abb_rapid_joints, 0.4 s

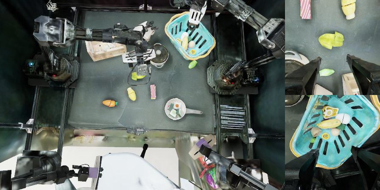R joints -43 -8 12 1 86 -25, 208 -236 217, 0 0 -100, 95 -30 0, 57. L joints 5 20 -8 -12 80 83, 3 25 140, -19 1 -98, -23 97 6, 45. Camera -317 -1 994, 20 0 -98, 4 -100 1
T_ROB_R: MoveAbsJ [-43.3,-7.9,12.1,1.0,85.6,-24.9], vmax, fine, tool0;
T_ROB_R: g_MoveTo 57.1;
T_ROB_L: MoveAbsJ [5.2,19.6,-7.8,-11.6,79.7,82.9], vmax, fine, tool0;
T_ROB_L: g_MoveTo 44.6;

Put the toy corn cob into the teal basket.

T_ROB_R: MoveAbsJ [-36.4,-8.2,13.9,0.7,83.2,-13.8], vmax, fine, tool0;
T_ROB_R: g_MoveTo 57.6;
T_ROB_L: MoveAbsJ [14.6,3.5,0.7,-2.8,86.5,77.7], vmax, fine, tool0;
T_ROB_L: g_MoveTo 57.4;
